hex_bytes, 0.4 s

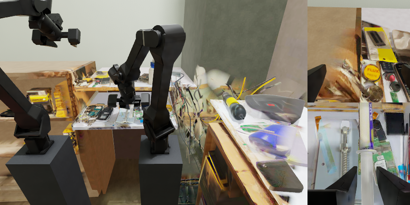R -110 405 690, 1 85 53, 100 -2 1, 18. L -404 129 784, -2 62 79, 100 -1 3, 86. Camera 465, 0 48 88, 100 0 0

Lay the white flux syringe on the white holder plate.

7D45D88577E4803829F5F800800800800800800000
